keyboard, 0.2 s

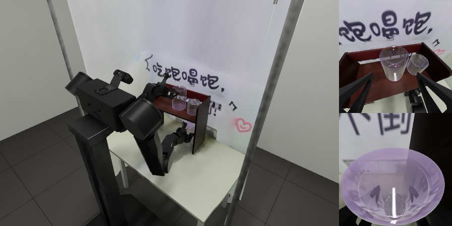R 140 933 1118, 64 26 72, 74 1 -67, 65. L 13 618 1149, 66 42 62, 69 -2 -72, 97. Camera 1050, 0 56 83, 100 0 0

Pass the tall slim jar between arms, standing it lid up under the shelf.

R> d2 f5 w2 x41
